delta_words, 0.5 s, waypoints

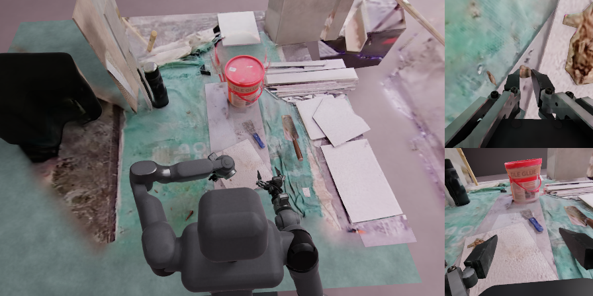R 204 1245 533, -19 28 94, 98 0 20, 88. L -54 1383 541, -16 97 18, 75 1 66, 17. Camera 1442, -1 88 47, 100 2 0

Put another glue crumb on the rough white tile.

L right 62 down 3 near 18 ccw 2 close 17
